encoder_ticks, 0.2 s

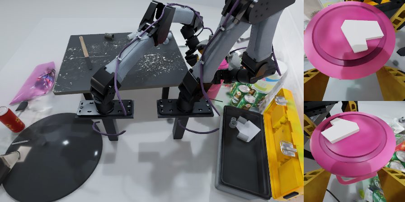R joints -72 108 40 -16 -52 -83, 207 -364 205, 77 18 -61, 24 -97 1, 93. L joints -43 160 139 -66 43 85, 308 -295 205, -44 -53 -73, -77 63 0, 93. Camera -409 2 749, 64 -4 -76, -4 -100 2
1228,3282,2504,1872,1456,1103,93,1556,3864,3632,1294,2536,3010,93

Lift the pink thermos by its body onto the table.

1225,3291,2497,1883,1462,1115,93,1559,3865,3637,1295,2532,2998,93
